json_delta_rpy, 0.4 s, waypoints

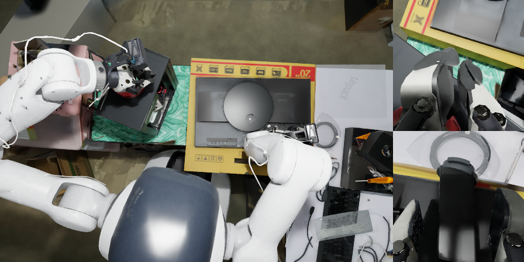R 369 -427 165, 34 -80 -49, -91 -40 2, 56. L 390 153 454, 32 -67 -67, -87 -49 8, 0. Camera 236 -35 1182, 5 3 -100, 25 -97 -2

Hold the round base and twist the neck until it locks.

{"right": {"position": {"x": 0.0, "y": -0.9, "z": -2.8}, "rotation": {"roll": -0.3, "pitch": 0.1, "yaw": 0.0}, "grip": 0.00}, "left": {"position": {"x": -0.1, "y": -0.1, "z": 0.0}}}
